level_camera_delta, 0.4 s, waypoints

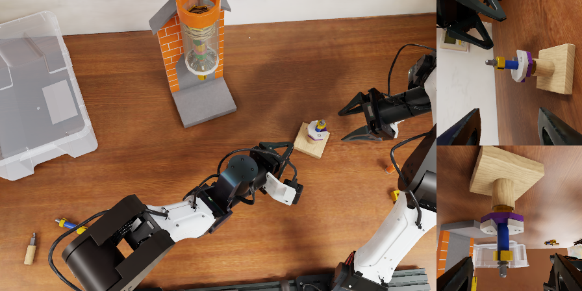R 301 770 355, -71 70 -1, 1 0 -100, 60. L 155 763 284, 75 28 59, -6 93 -36, 43. Camera 893, 0 93 37, 100 0 0

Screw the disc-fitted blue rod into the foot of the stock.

R544489454503516498501 L525504529457501454499
